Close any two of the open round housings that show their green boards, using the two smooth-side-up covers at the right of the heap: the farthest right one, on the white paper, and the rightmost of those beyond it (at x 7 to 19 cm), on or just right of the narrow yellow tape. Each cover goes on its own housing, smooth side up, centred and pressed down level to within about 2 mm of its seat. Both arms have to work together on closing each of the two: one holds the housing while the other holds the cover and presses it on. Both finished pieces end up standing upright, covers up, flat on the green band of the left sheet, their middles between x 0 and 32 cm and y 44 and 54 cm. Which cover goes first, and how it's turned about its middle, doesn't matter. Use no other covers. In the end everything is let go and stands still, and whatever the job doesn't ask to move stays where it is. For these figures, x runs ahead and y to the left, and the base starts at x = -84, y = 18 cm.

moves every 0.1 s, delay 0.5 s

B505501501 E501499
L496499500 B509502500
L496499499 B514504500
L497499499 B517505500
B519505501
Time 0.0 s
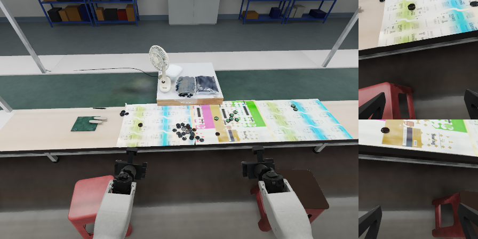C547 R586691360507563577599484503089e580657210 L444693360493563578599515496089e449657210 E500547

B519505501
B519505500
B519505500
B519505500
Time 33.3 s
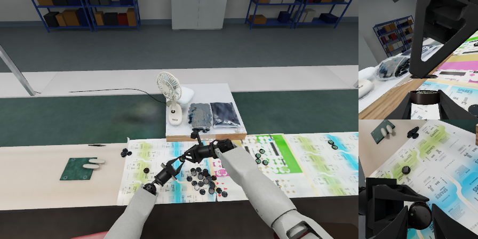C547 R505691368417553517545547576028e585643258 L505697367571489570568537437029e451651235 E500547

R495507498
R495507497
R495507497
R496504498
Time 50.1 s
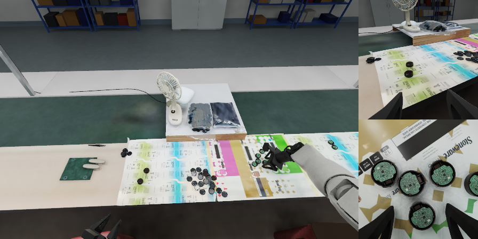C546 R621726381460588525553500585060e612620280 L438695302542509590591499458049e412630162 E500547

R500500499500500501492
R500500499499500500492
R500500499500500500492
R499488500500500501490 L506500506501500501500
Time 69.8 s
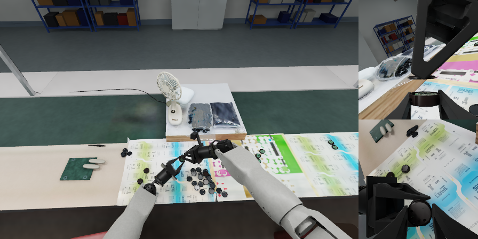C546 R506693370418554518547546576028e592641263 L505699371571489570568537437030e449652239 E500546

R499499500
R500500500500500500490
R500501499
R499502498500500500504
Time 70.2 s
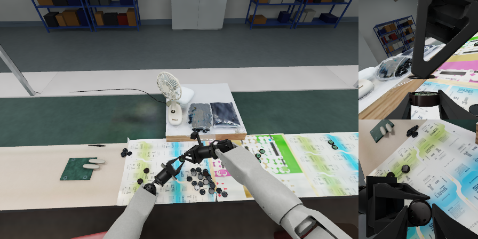C546 R506693370418554517546546576028e592641263 L505699371571489570568537437030e449652239 E500546

R499503498
R499503498500500500490
R498503498
R499502499500500500504
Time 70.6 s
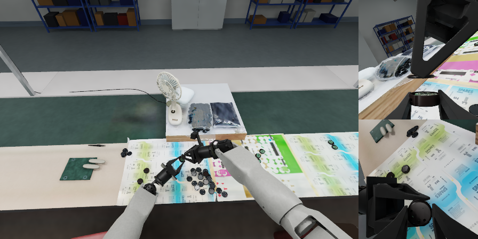C546 R506693370418554517546546576028e592641263 L505699371571489570568537437030e449652239 E500546

hold
R500501499500500500490
R500500499
R500503499500500500504
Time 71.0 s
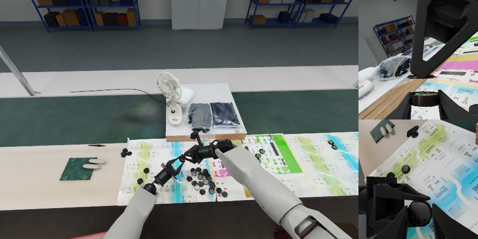C546 R505693370417554517546546576028e592641263 L505699371571489570568537437030e449652239 E500546

R501506498
R499505498500500500490
R498505498
R497505498500500500504
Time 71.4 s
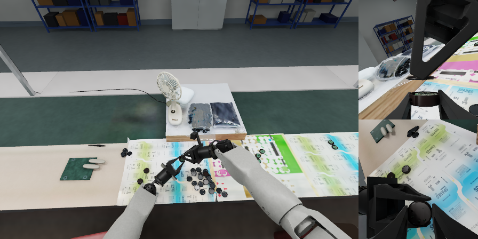C546 R505693370417554517546546576028e592641263 L505699371571489570568537437030e449652239 E500546

R496505498
R496506498500500500490
R494507497
R494506498500499500504
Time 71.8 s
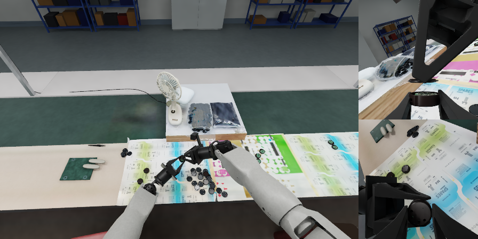C546 R505694370417553518546546576028e591642263 L505699371571489570568537437030e449652239 E500546

R494506497
R496504498500500500490
R498502498
R498501499500500500504
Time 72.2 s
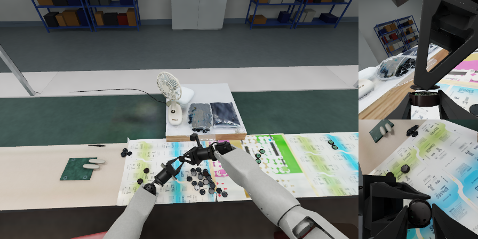C546 R504695370417553518546546576028e591642263 L505699371570489570568537437030e449652239 E500546

R498501498
R499501498499499500490
R499501499
R499501499500500500504
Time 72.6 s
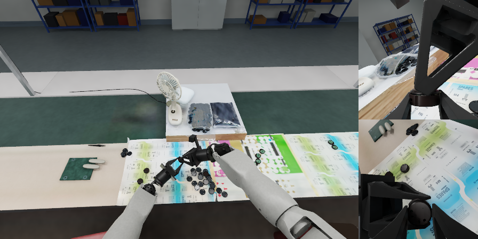C546 R503697370417553518546546576028e589642263 L504700371571490570568537437030e449652239 E500546

hold
R499501499500500499490
hold
R500501499499500500504
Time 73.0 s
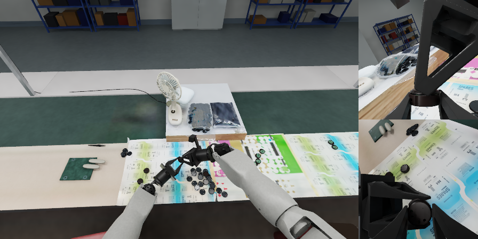C546 R503697370417553518546546576028e589642263 L504700371571490570568537437030e449652239 E500546

hold
R500500499500500500490
R502498500 L501500500500500500522
R504495500500500500504 L501500500500500500522
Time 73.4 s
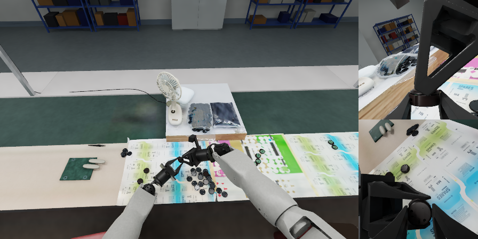C546 R503697370417553518546546576028e589642263 L504700371571490570568538437030e449652239 E500546

R505496501 L501501500499500500515
R504495503501500500490 L499503500
R504497504 L489504491498498499500
R504496505500500500504 L480505482497497499500
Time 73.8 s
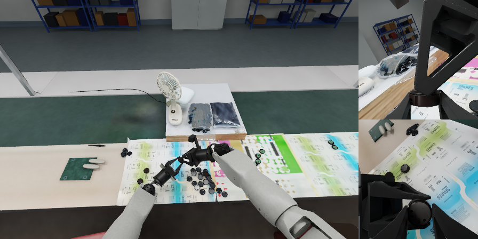C546 R503697369417553518546546576028e589642263 L504699371571490570568538437032e449652239 E500546

R506489504501500498500 L475508473495497498500
R509481505502500496500 L467514470494496499500
R497485498503500494490 L466513471494496499500
R483494491503500492490 L470509471495496499500
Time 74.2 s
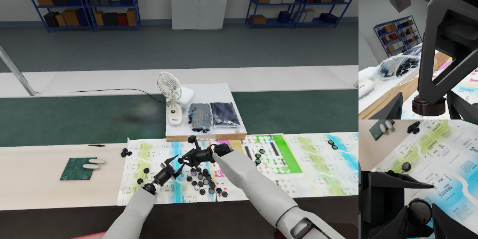C546 R503697368417554517546547576028e590642262 L505698371570488570569537437050e448653237 E500546

R470500485502499492504 L473506472495496499500
R463505480501498493500 L473505472495497498500
R464505482502499493500 L471506472495496498500
R468503485503499493490 L470506472495496499500
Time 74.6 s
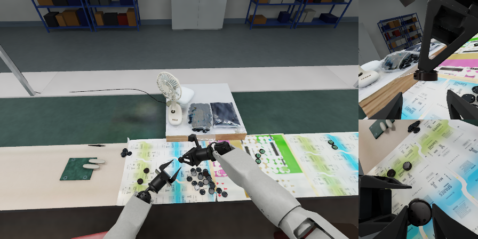C546 R504694368420557517548544576028e591642262 L497699362567490574572532439050e443654228 E500546

R469503486502499493490 L472505472495497499500
R469503486502499492504 L473504471495497499500
R467503486502499492500 L472502472495496499500
R466502485502499493500 L472502471495496499500
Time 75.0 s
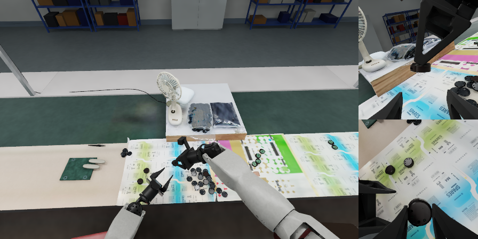C546 R492696362429567519553534578028e587644260 L486700351562492578577525441050e436653214 E500546

R467503486502500493490 L472503471495496499500
R467503485502499493490e480500502 L473502471495496498500
R467504484502499493504e479499503 L472501471495496498500
R468502487502499493500 L473500471495497499500
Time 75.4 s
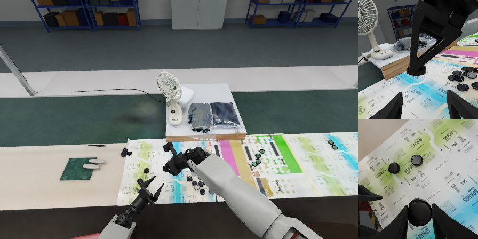C546 R481698356437575520555525580028e580646258 L476700341558495581580520444050e430651202 E500546

R469502491502500492500 L473500471495497499500e489487469
R469505489502500492490 L473499471495497499500e490487469
R469511487502499493490 L474499471495496498500
R471516488502499493504e474495504 L478499469494497498500
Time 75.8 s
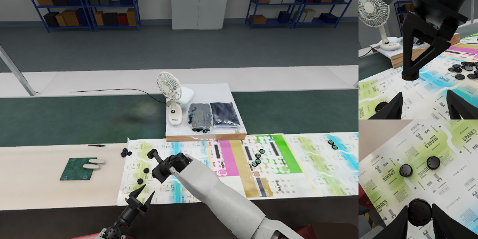C546 R467701347446582521556516581028e570646258 L466700331553498585584514447050e424647191 E500546

R478524490501500495500e480495505 L476500470494497499500
R484524495500500499490 L475499472495497499500
R495515504 L483500482497498499500
R499514505500501500504 L487500484497499499500
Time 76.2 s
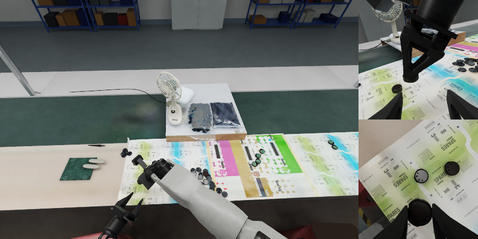C546 R456704344456586525558506582028e560646257 L455698321548501588587509452050e419642180 E500546

R499516505 L487499486497498499500
R498515504501500501490 L487497486
R497512502e500496509 L488501486497499500500
R499506502500500500504e503495510 L492501491
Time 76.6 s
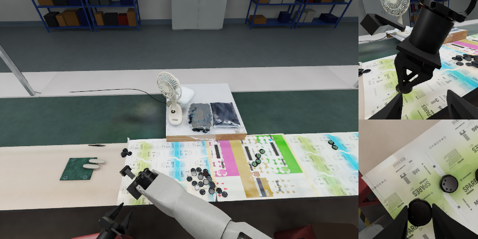C546 R449713338460588524557503582028e553645257 L447697312545505589589504455050e416637171 E500546

R502503507 L493501493
R504503510 L494499494
R502505507501501501490 L492499495499499500500
R502506504 L492500493
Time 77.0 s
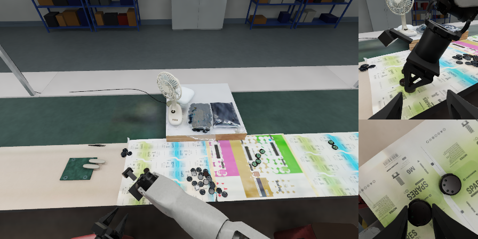C546 R449720339460588525557503582028e551644258 L444696307543506590590502456050e414634167 E500546

R500506502500500501504e501496507 L493500492498499500500
R499505502e501495509 L493500493
R501503504 L495500495
R503502504500501500490 L496501498
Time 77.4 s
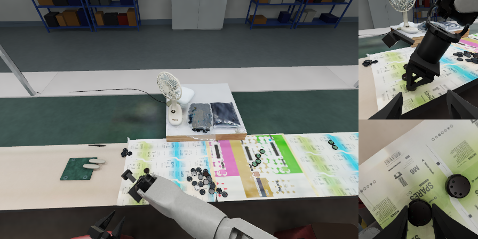C546 R448722339460588525557503582028e551643260 L441696305543508590590501457050e412632165 E500546

R502501502 L497500499
R502501501500500500504 L497500500
R502501502 L498500500
R502501501 L498500500
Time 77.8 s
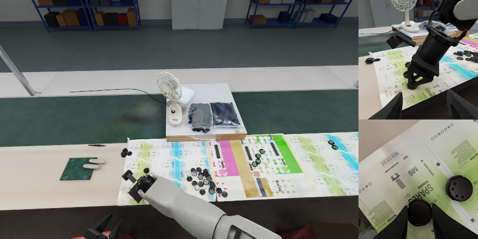C546 R448724340459588525557503582028e551642262 L439696302542509590591500458050e411630163 E500546

R502501501500500500490 L498500499
R502501501
R502501502500500500504
R502501501
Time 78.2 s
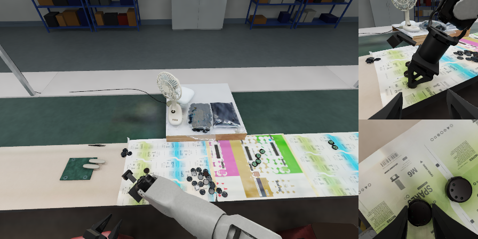C546 R448724340459588525557503582028e550642262 L439696302542509590591500458050e411630163 E500546

hold
R501501500500500500490
hold
R501500500500500500522
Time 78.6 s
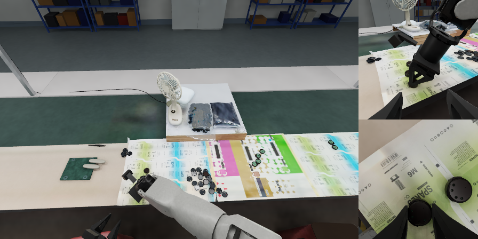C546 R448724340459588525557503582028e550642262 L438696302542509590591500458050e411630163 E500546

R501500500500500500522
R500501500500500500515
R498499500
R496497499
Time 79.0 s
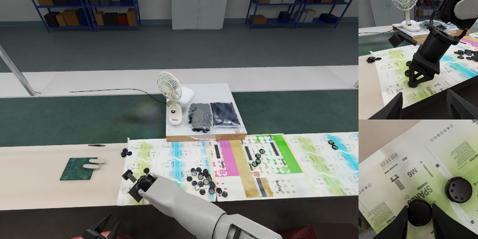C546 R448724340459588525557504582028e551642262 L438696302542509590591500458050e411630163 E500546

R497498499
R498499500
R499489500
R498478500
